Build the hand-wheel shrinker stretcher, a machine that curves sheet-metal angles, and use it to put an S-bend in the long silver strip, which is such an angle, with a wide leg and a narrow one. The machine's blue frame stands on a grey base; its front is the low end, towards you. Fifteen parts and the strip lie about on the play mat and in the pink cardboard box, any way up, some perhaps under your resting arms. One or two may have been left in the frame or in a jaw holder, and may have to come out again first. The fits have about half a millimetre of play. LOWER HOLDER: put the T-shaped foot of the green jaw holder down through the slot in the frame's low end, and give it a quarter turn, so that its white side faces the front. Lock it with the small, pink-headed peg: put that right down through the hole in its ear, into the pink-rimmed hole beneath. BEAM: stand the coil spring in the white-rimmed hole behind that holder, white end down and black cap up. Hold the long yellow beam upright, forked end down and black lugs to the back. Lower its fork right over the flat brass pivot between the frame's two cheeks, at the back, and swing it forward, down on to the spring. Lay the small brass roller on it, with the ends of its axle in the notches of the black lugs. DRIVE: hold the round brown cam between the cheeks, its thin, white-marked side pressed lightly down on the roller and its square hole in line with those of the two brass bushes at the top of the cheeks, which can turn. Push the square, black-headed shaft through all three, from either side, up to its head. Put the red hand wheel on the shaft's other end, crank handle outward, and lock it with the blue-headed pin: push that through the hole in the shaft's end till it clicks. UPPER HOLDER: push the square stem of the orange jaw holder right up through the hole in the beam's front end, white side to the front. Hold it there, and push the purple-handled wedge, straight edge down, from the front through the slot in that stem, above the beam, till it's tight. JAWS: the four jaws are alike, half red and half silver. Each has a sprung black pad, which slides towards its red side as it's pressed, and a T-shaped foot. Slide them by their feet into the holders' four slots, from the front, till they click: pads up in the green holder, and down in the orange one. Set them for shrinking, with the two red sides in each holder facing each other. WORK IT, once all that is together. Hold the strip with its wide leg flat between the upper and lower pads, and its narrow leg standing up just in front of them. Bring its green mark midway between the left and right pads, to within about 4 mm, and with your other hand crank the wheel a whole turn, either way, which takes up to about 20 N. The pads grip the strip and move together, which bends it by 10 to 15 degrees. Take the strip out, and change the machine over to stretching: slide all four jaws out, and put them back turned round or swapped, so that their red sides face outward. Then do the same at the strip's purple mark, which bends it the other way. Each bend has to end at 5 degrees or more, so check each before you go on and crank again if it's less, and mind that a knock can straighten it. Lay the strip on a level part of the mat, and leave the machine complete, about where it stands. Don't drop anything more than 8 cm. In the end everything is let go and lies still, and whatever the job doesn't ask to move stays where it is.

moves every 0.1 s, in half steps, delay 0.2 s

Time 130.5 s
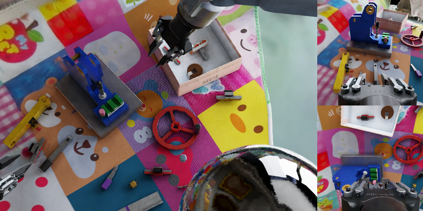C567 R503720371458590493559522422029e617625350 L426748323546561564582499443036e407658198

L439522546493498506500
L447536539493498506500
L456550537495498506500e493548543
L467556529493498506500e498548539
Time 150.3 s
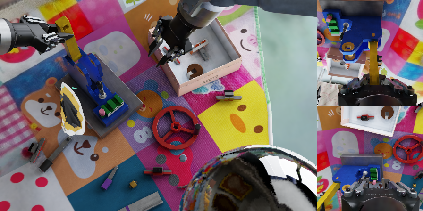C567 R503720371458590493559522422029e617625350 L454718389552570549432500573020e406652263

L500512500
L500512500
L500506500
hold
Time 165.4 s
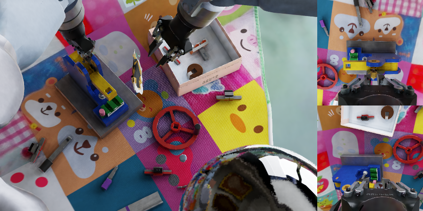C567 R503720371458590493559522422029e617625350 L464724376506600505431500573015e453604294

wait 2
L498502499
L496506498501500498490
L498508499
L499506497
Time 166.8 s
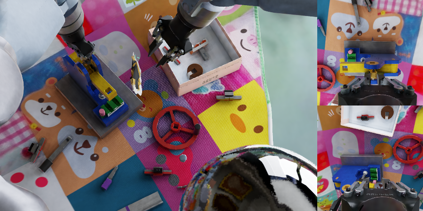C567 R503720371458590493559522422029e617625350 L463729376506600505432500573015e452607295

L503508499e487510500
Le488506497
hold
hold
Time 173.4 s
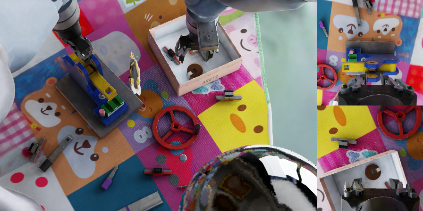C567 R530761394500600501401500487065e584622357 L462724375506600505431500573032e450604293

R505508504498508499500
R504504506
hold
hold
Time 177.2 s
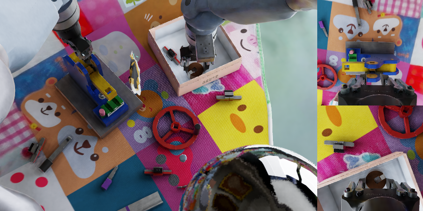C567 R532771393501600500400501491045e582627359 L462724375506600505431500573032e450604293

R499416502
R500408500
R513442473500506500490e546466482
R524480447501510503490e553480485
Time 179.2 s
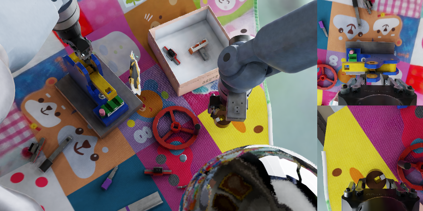C567 R550769356501600501400501507045e604621354 L462724375506600505431500573032e450604293

R504510491
R502510496
R501512498
R502512501
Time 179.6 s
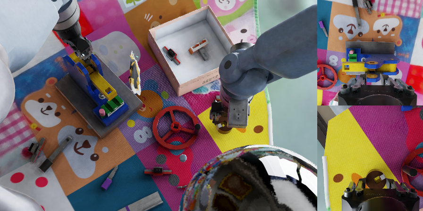C567 R551772353501600500400501508045e604624355 L462724375506600505431500573032e450604293

R501512503
R500514504
R501514503
R501508503
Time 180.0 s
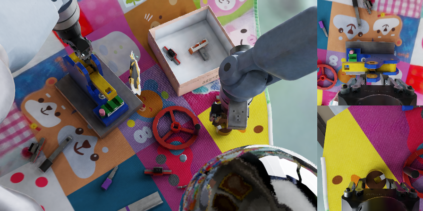C567 R551775353501600500400501508045e603625355 L462724375506600505431500573032e450604293

hold
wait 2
L495478491503492493500
R500500500 L491454482505486485500
R501500498502502501518 L489458482507478477500
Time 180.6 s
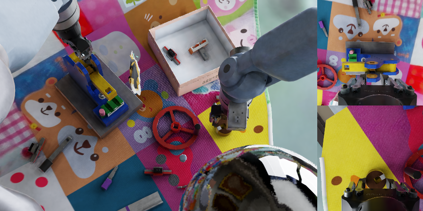C567 R551776353501600500400501508045e603626356 L462723375507600506431501572032e449604291

R501498498500502500518 L495476482508474473500
R503498495497500501516 L493492477506472472500
R502498496500500500505 L493492477506472472500e465490453
R502484501 L493496477507472475505e476484456
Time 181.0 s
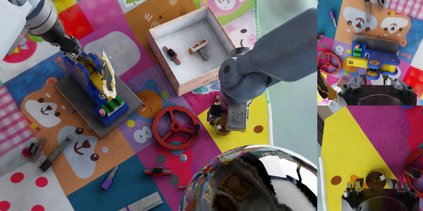C567 R551775353501600500400501508061e603625356 L460717371523596514420511558032e439602281

R501468498 L484500473506472478505
R502452496 L485502471507470477505
R503444495 L488502473507470477500
R503440495 L490504469505470476500e474494451
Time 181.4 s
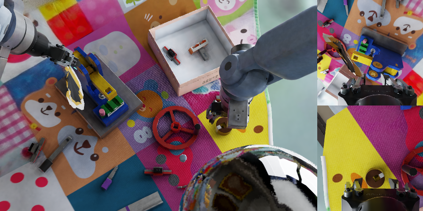C567 R551770353501600501400501508061e605622353 L457716368535590526412523542036e432601271

R502438496 L488504468505468476500e480492453
R502464496 L481510465503468479500
R502488496e516500494 L486510465501468478500
R503500493e512508499 L489512466501468478500
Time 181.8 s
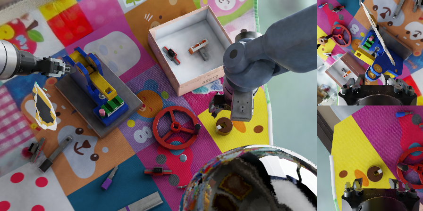C567 R551760353501600501400501508061e610616349 L455717363542583537410535525038e426601262

R501500494 L487510467500466480500
R502500496 L487514465500466480500
R503500495 L489512466500468480500
R502500496 L488516464499466479500
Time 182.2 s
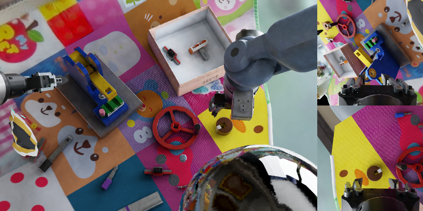C567 R551759353501600501400501509061e611616349 L451719356543576550412548501038e418604249

R502500496 L485516466498466481500
R502500496 L487518465496466480500
R502500496 L487518465496466480500e475532440
R502500496 L487518465496466480500e476536438
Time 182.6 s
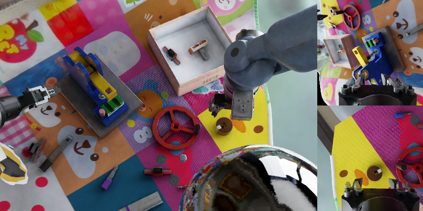C567 R551759353501600501400501509061e611616349 L447722350539571559422559480038e414609238

R502500496 L488518468496466480500
L488518468494468480500
L489522466492468479500
L487522467491466481500
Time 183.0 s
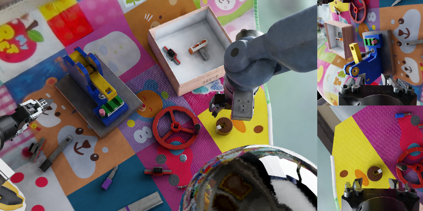C567 R551759353501600501400501509061e611616349 L444726344534569565436567463038e410614229

L488522468491468481500e486542445
L490522469492468479500e486550440
L489522471490468478500
L489522471490470478500
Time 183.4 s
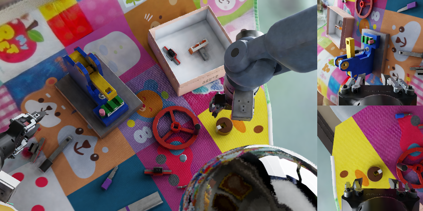C567 R551759353501600501400501509061e611616349 L440731337526568568459572444038e408621218

L488522474490470480500e495542454
L488526473488470479500e495548454
L492522474489470477500
L489524475489470477500
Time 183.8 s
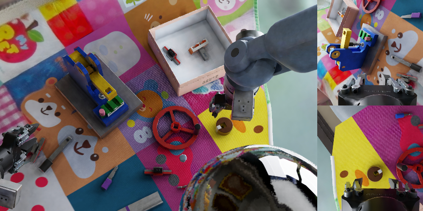C567 R551759353501600501400501509061e611616349 L437737331522570568484571431038e407628210

L489524475487470476500
L489526475487472476500
L489526477487474476500
L487528476487472476500
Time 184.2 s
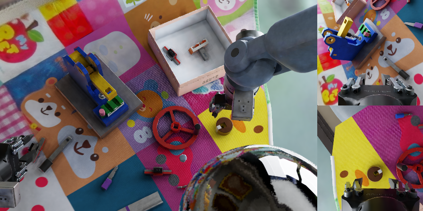C567 R551759353501600501400501509061e611616349 L435741326520573565511565424038e407632205

L486528478487472476500
L490528480486474474500
L489528482486474474500e497502505
L488528483486474474500e498500510
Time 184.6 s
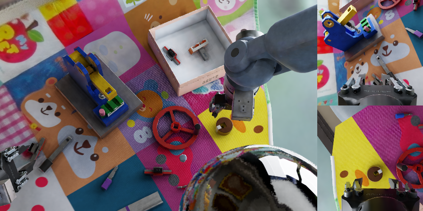C567 R551759353501600501400501509061e611616349 L433747321521576562536553423038e407635204

L489530482486476474500
L490528484487476472500
L489528486487476472500
L490528489488478473500
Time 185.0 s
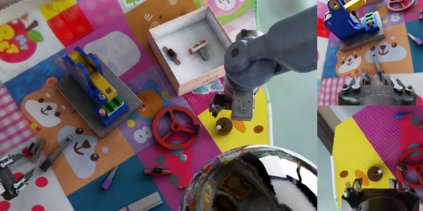C567 R551759353501600501400501509061e611616349 L432753317525578558558535427038e406638203

L492528489489478471500
L492530489488478470500
L491532491488478470500
L493536492491484481500
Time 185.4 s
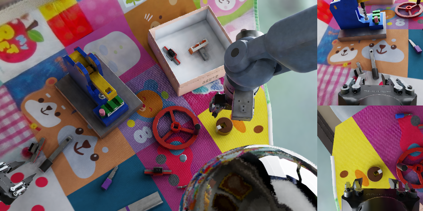C567 R551759353501600501400501509061e611616349 L431757316532577556573518434038e406644202

L495536491495492491500
L501530494496496494500
L500524496496498494500
L499518497498498495500
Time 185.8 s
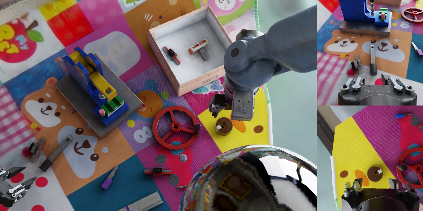C567 R551759353501600501400501509061e611616349 L430764314536575555580505441038e404644208

L497516496e498506508
L499514497499496497500
L500512500
L500512500500498496500
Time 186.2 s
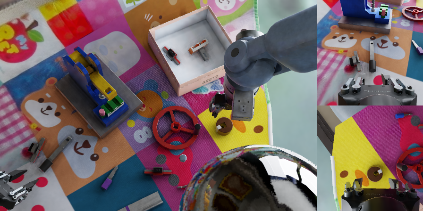C567 R551759353501600501400501509061e611616349 L430767314537575555581503441038e403644211

L500510500
L498506499
hold
hold
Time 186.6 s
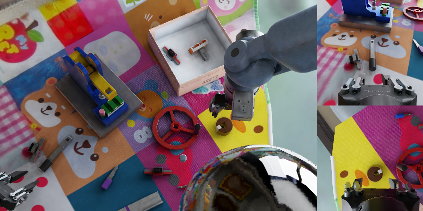C567 R551759353501600501400501509061e611616349 L430769313538574555581501442038e402644213

hold
hold
hold
L508504515
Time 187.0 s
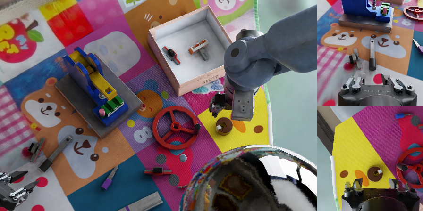C567 R551759353501600501400501509061e611616349 L430769314538574555582501442038e402644215

L518510528498498499500
L517508521
L514512513
L513514515
L514514518
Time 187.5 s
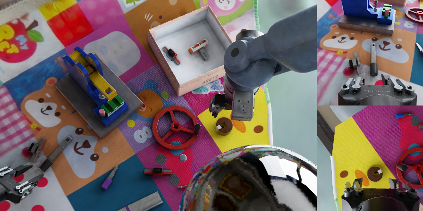C567 R551759353501600501400501509061e611616349 L432770318538574555582500443038e401643220

L508510511
L506510507e498510508
L504510506e498510508
L504512506
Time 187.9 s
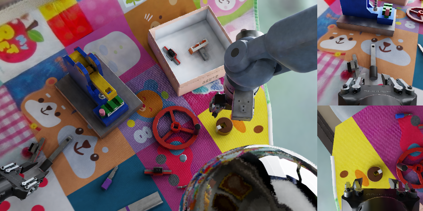C567 R551759353501600501400501509061e611616349 L435772321538574555582500443038e401644226

L505510504
L505508504
L504508506
L503506504
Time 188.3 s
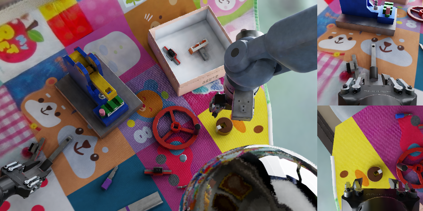C567 R551759353501600501400501509061e611616349 L435774322538574555582500443038e400645228

L501504503
hold
hold
L500500500503500499462
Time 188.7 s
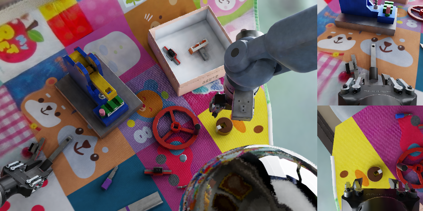C567 R551759353501600501400501509061e611616349 L436775323538574555582500443038e400645230

L500500500503500499462
L499502497500500500473
L496502498499500502481
L496502498499500502481
